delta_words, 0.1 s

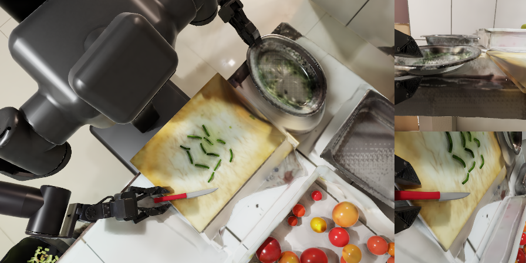R -100 985 -50, 79 61 12, 15 0 -99, 34. L 199 983 477, 65 27 -72, -21 96 17, 28. Camera 1014, 0 99 17, 100 0 0

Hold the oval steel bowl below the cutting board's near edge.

R right 2 down 2 tipaway 0 close 1 L right 5 up 1 near 5 tipaway 0 close 1
